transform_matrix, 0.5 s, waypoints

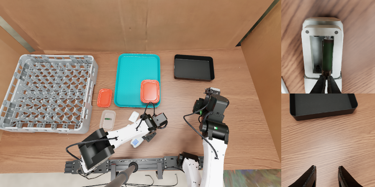R 286 -341 234, 68 -22 -70, -29 -96 2, 21. L 161 -50 44, -4 7 -100, -73 -68 -1, 5. Camera 54 -33 945, 37 0 -93, -4 -100 -1
right matrix: 0.674 -0.291 0.679 0.286 -0.192 -0.957 -0.219 -0.341 0.713 0.018 -0.701 0.234; gripper: 0.021
left matrix: 0.681 -0.731 -0.044 0.161 -0.728 -0.683 0.066 -0.050 -0.078 -0.013 -0.997 0.044; gripper: 0.005

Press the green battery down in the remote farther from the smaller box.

right matrix: 0.676 -0.292 0.677 0.286 -0.193 -0.956 -0.219 -0.340 0.711 0.018 -0.703 0.234; gripper: 0.022
left matrix: 0.682 -0.731 -0.019 0.171 -0.731 -0.683 0.017 -0.059 -0.026 0.002 -1.000 0.043; gripper: 0.000
